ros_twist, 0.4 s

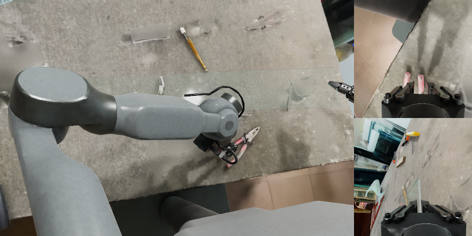R 360 -471 143, 65 66 -38, -5 -46 -89, 10. L 201 -118 24, -30 -31 -90, 74 52 -42, 26. Camera 178 182 867, 18 -19 -96, -16 -97 16

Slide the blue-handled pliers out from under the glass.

right_twist: {linear: {x: 0.000, y: 0.000, z: 0.000}, angular: {x: 0.00, y: 0.00, z: 0.00}}
right_gripper: {position: 0.005}
left_twist: {linear: {x: 0.040, y: 0.059, z: 0.091}, angular: {x: 0.00, y: -0.01, z: 0.00}}
left_gripper: {position: 0.027}
